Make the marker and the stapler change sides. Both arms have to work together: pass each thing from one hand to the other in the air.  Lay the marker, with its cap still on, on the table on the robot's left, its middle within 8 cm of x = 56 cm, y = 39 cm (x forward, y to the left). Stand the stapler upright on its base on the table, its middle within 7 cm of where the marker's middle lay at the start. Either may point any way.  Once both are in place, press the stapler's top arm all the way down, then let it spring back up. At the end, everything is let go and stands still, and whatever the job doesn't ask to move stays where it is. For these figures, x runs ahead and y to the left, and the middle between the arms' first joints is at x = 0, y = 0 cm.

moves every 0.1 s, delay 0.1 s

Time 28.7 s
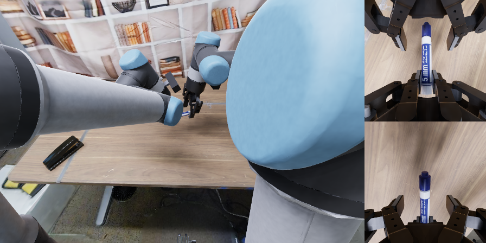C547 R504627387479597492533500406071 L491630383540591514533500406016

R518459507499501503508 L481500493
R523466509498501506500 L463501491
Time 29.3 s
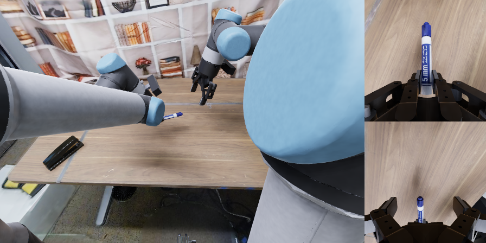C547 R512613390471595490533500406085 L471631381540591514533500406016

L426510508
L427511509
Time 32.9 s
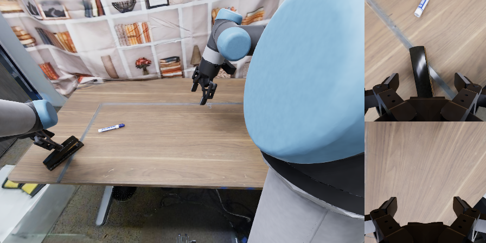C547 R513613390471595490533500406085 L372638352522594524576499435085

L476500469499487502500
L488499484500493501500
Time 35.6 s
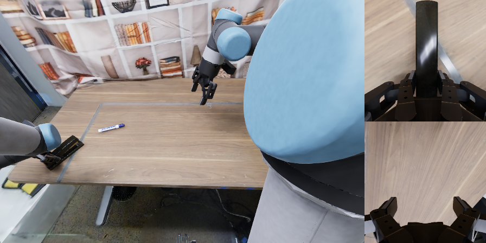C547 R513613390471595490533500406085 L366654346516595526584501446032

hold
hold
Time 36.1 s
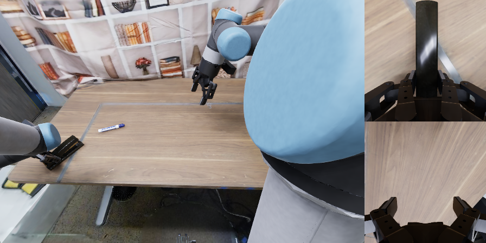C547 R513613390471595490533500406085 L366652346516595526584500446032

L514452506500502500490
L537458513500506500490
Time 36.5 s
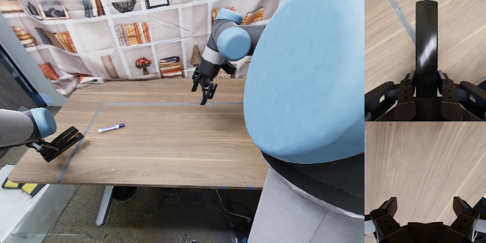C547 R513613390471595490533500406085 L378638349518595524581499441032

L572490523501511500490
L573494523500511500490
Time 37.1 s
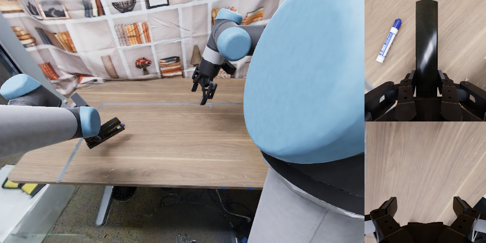C547 R513613390471595490533500406085 L415635360523595520568499427032

L573494523501511500490
L574494523501511500490
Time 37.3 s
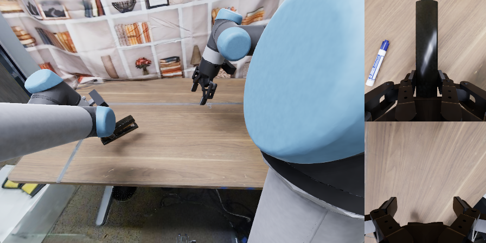C547 R513613390471595490533500406085 L428635364524595519563499422032

L573494523500511500490
L574494523501511500490
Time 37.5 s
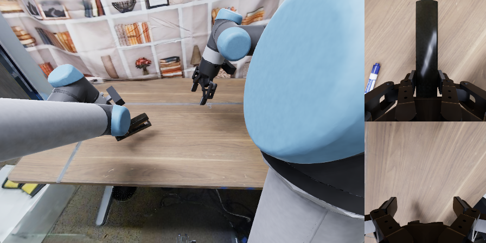C547 R513613390471595490533500406085 L445634369526595516555499417032

L574494524501511500490
L574495523501511500490
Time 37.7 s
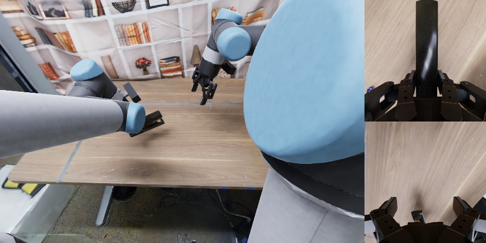C547 R513613390471595490533500406085 L455634372526595515551500414032

L573494523500511500490
L567495521500510500490
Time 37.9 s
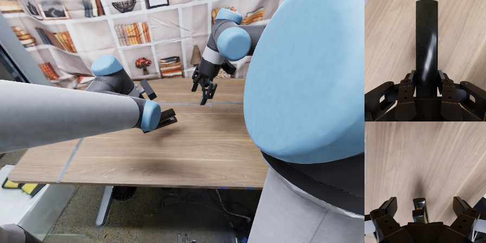C547 R513613390471595490533500406085 L471633377528595513543500410032

L561495519501509500490
L547496515501507500490
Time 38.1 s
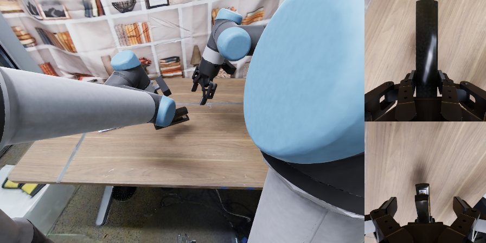C547 R513613390471595490533500406085 L482632380528595511538500407032

L537497512500506500490
L519497507500503500490
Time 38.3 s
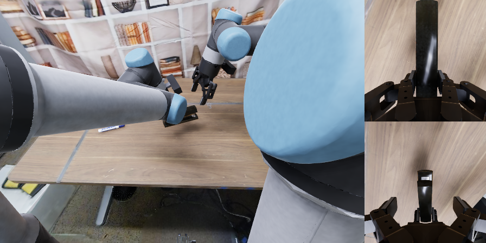C547 R513613390471595490533500406085 L489632382528595510534500406032

L509498503
L501498501
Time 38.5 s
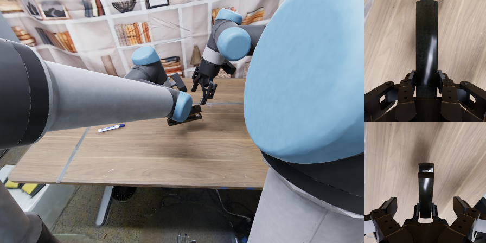C547 R513613390471595490533500406085 L491632383528595510533500406032

L501498501
L501498501
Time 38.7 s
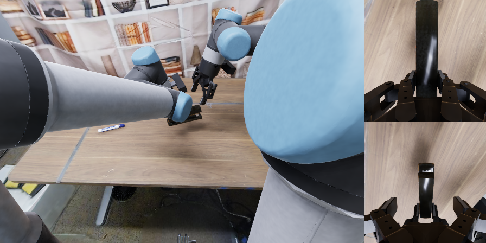C547 R513613390471595490533500406085 L492632383528595510533500406032

L501498501
L501498501
L501498501
L501498501
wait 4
R499508499500500500487
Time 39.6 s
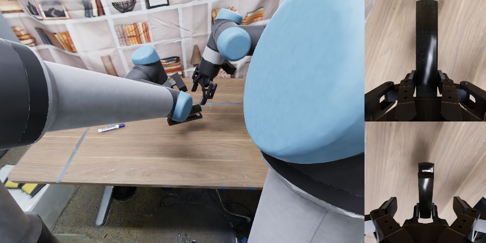C547 R513613390471595490533500406085 L492631383529595510533500406032

R498517498500500500487
R495529497500501500488
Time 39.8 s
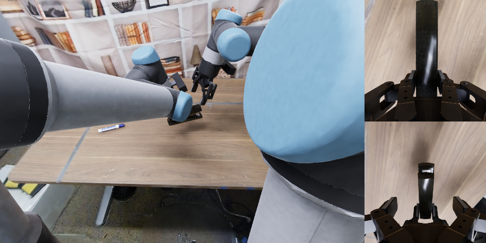C547 R513616390471595490533500406072 L492631383529595510533500406032

R492536496
R490535495
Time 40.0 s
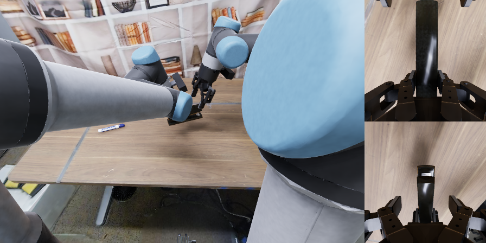C547 R512620390471595491532500405072 L492631383529595510533500406032

R490529495
R492519496
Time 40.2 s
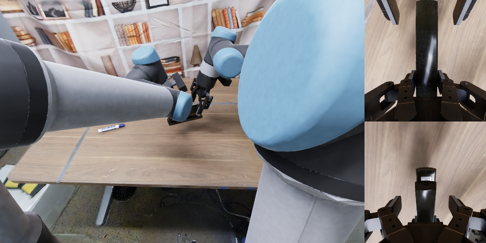C547 R510627389471595491532500405072 L492631383529595510533500406032

R494515497
R497508498499500500460
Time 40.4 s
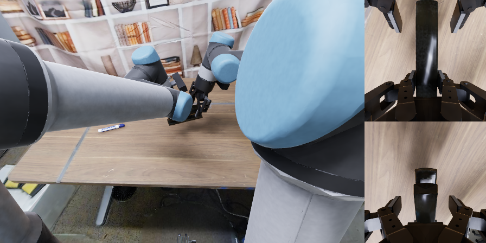C547 R510629389471595491532500405072 L492631383529595510533500406032

R498504498499500500460
R498501498499500500460
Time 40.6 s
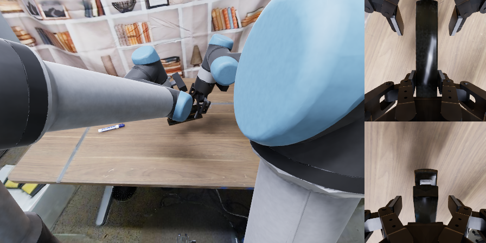C547 R510630389471595490532500405062 L492631383529595510533500406032

R498501499500500501460
R498501499500500501461
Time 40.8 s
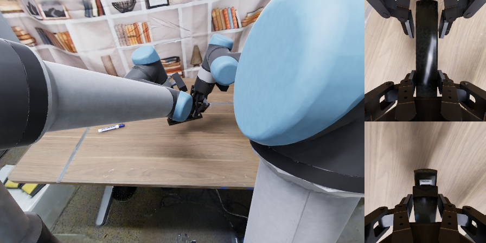C547 R510630389471595490532500405035 L492631383529595510533500406032

R498500499500500500469
R498500499500500500469
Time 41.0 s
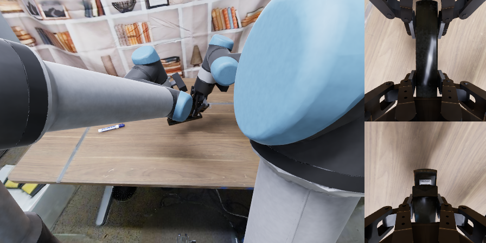C547 R509631389471595490532500405031 L492631383528595510533500406032

R498500499500500500469
R498500499
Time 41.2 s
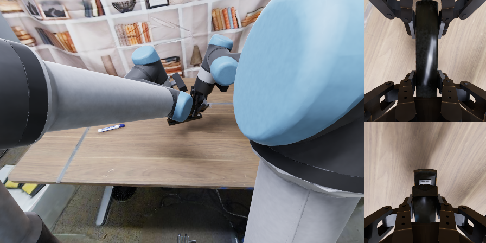C547 R509631389471595490532500405031 L492631383528595510533500406032

R498500499
R498500499
R498500499
R498500499
R498500499
R498500499
R498500499
R498500499
R498500499 L500500500500500499540
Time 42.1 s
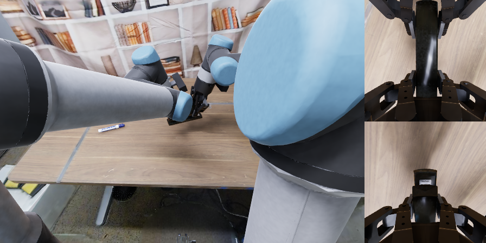C547 R509631389471595490532500405031 L492631383528595510533500406031

R498500499 L500500500500500499540
R498500499 L500500500500500499540
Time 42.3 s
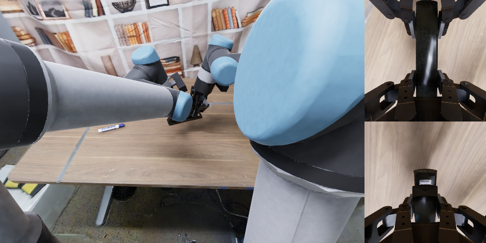C547 R509631389471595490532500405031 L492631383529595510533500406036

R498500499 L499501499500500500540
L497494499500500500533
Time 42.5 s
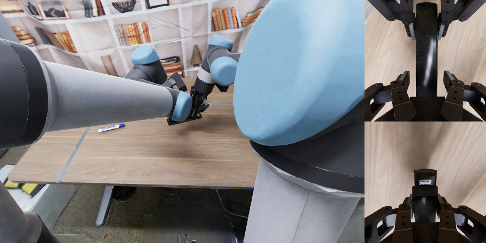C547 R509631389471595490532500405031 L492631383530595510533500406065

L495486498500500501520
R509499503 L491474497500500501508
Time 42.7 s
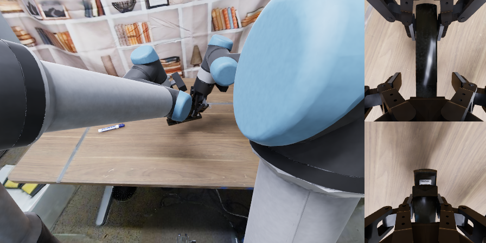C547 R509631389471595490532500405031 L491629383529595510533500406085

R517499506 L488467496
R533501511 L486462496
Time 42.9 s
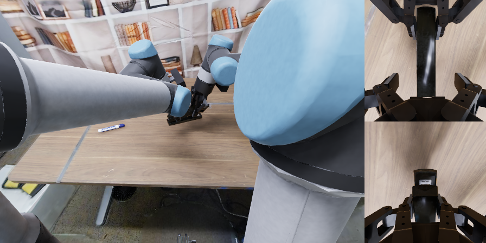C547 R511631389471595490532500405031 L490623382529595510533500406085

R542503515 L487462496
R555506520 L489469497
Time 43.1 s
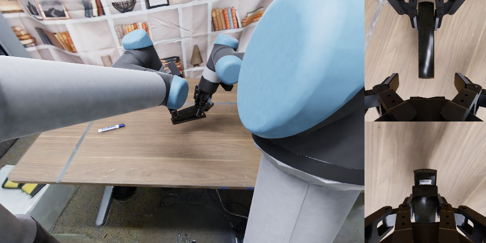C547 R516631391471595490532500405031 L488618381529595510533500406085

R561508523 L491475498
R566511524 L494488499
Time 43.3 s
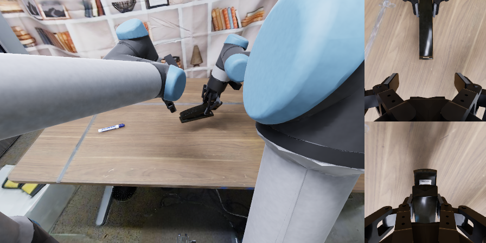C547 R529633395471595490532500405031 L486611381529595510533500406085

R567512525 L497495500
R562516523
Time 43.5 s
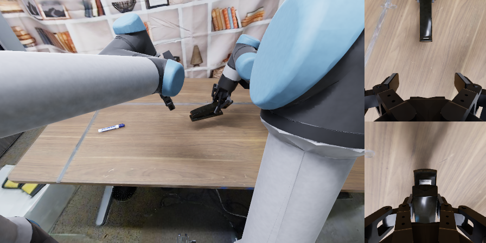C547 R537635399471595490532500405031 L486610381529595511533500406085

R557520521
R538529513 L498501500
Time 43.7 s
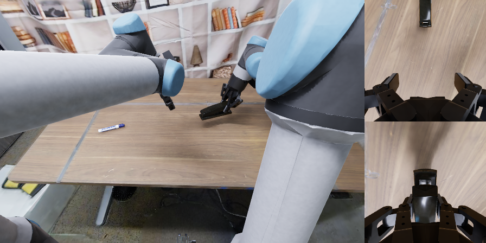C547 R550639403471595490532500405031 L486610381529595511533501406085

R523535508 L498501500
R509533504
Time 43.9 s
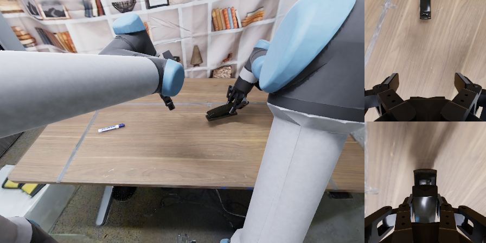C547 R555643405471595490532500405031 L485610381529595511533500406085

R505527502
R503517500
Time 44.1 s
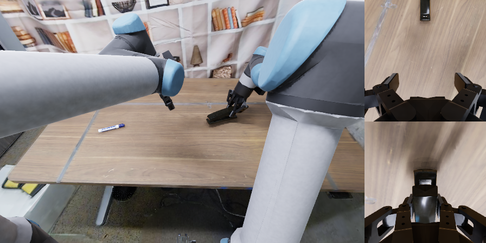C547 R556649405471595490532500405031 L485610381529595510533500406085

R502511499
R502505500
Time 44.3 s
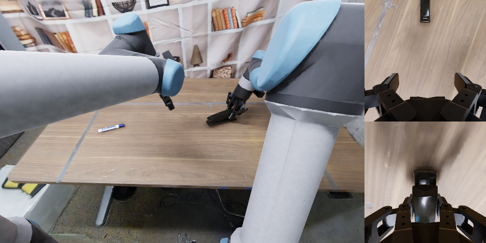C547 R556652405471595490532500405031 L485610381529595510533500406085

R502503500
R502502500
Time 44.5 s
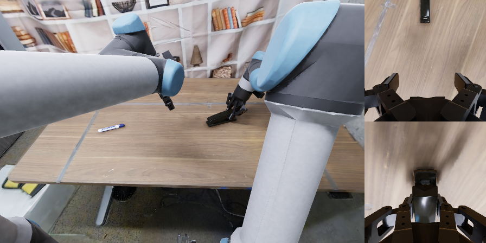C547 R556653405471595490532500405031 L485610381529595510533500406085

R502501500
R502501500
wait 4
R501500500500500500521
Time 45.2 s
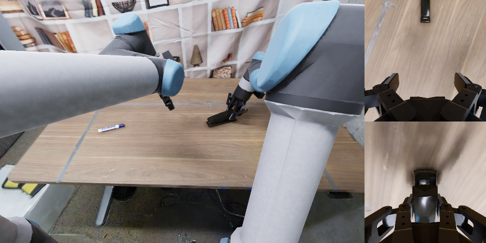C547 R556653405471595490532500405031 L485610381529595510533500406085

R501500500500500500521
R500500500500500500521
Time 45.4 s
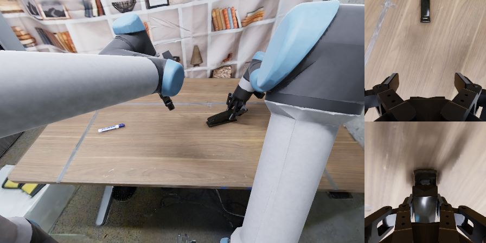C547 R556653405471595490532500405034 L485610381529595510533500406085

R500500500500500500515
R502492501
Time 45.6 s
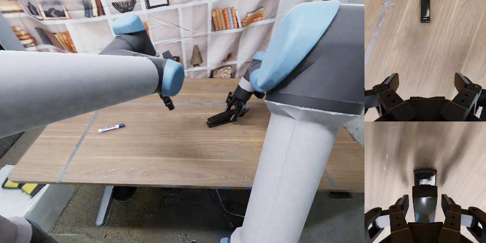C547 R556653405471595490532500405052 L485610381529595510533500406085

R505484502
R509470503
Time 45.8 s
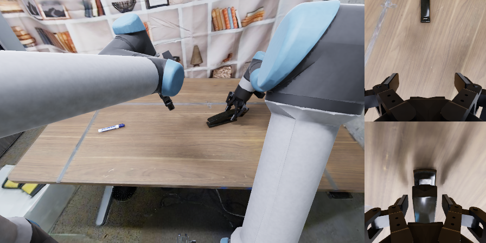C547 R557652405471595490532500405052 L485610381529595510533500406085

R512460505
R510466504503500492460
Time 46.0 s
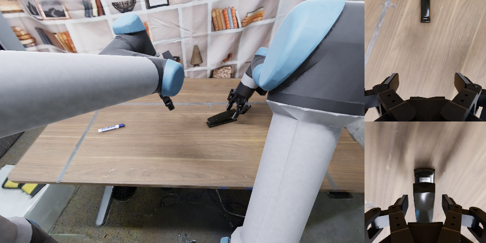C547 R558647406471595490532499405052 L485610381529595510533500406085

R506478503505500485460
R502492501507500481460
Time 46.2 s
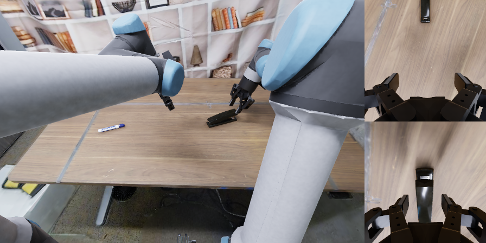C547 R560641407479597492532499405035 L485610381529595510533500406085

R500496501507499483465
R498499500506499486481
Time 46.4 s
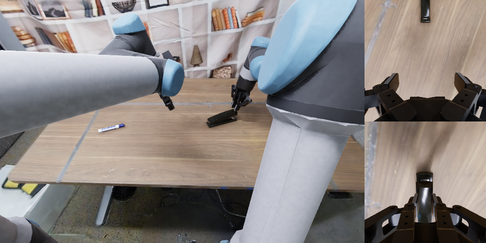C547 R561641407490599496532500405011 L485610381529595510533500406085

R498499500504500488489
R498498500502500493500
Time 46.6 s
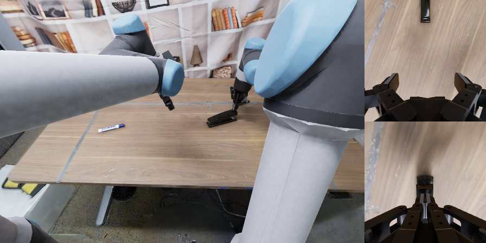C547 R561641407496600498532500405001 L485610381529595510533500406085

R498498500
R498497499
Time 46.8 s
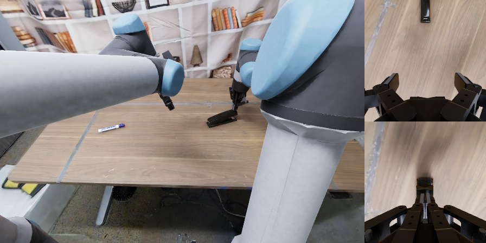C547 R561642407500600499532499405001 L485610381529595510533500406085

R498497500
R498497499
R498497500
R499498500
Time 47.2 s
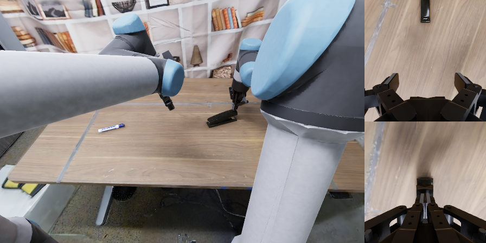C547 R561641407500600499532499405001 L485610381529595510533500406085

hold
hold
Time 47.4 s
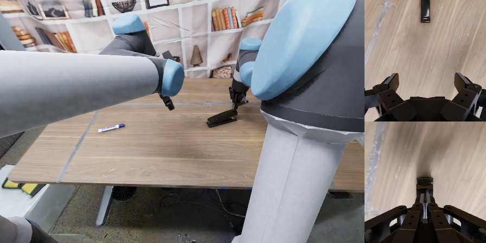C547 R561641407501600500532500405001 L485610381529595510533500406085

hold
R500504500
R500509500
R501513500
R502516500
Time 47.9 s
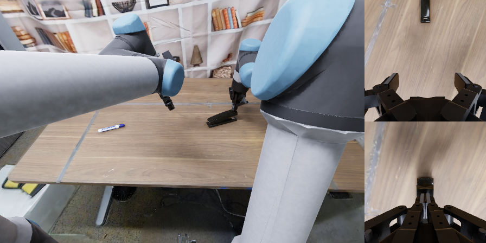C547 R561643407501600500532500405001 L485610381529595510533500406085

R502516500
R502516500
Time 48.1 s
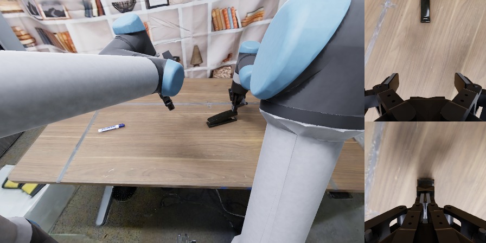C547 R561644407501600500533500405001 L485610381529595510533500406085

R502513499
R502512499
